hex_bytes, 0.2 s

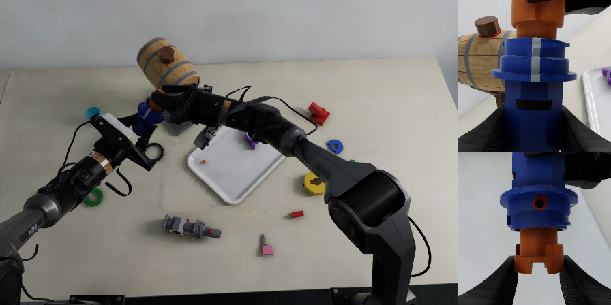R -140 575 417, -94 6 34, -32 -52 -79, 38. L -194 648 390, 48 29 83, 76 33 -56, 41. Camera 857, 0 90 44, 100 0 0

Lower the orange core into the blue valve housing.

83380081D8047F2800BF87FD7FB800800800800B82
